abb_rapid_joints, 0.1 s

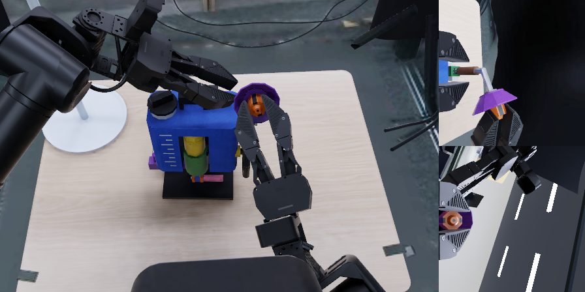R joints 14 -24 29 -146 18 17 -20, 435 -80 359, 92 22 32, 10 -94 34, 25. L joints -70 31 -49 -88 37 41 -67, 506 -41 313, -6 -87 -49, -100 7 0, 29. Camera 19 0 906, 54 -3 -84, -5 -100 0
T_ROB_R: MoveAbsJ [14.1,-24.5,29.2,-145.5,17.5,17.5,-20.2], vmax, fine, tool0;
T_ROB_R: g_MoveTo 25.4;
T_ROB_L: MoveAbsJ [-70.1,31.3,-49.1,-87.6,36.5,40.7,-67.1], vmax, fine, tool0;
T_ROB_L: g_MoveTo 29.4;

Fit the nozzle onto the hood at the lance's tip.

T_ROB_R: MoveAbsJ [13.6,-18.3,32.7,-141.5,17.9,13.5,-26.6], vmax, fine, tool0;
T_ROB_R: g_MoveTo 0.0;
T_ROB_L: g_MoveTo 30.0;
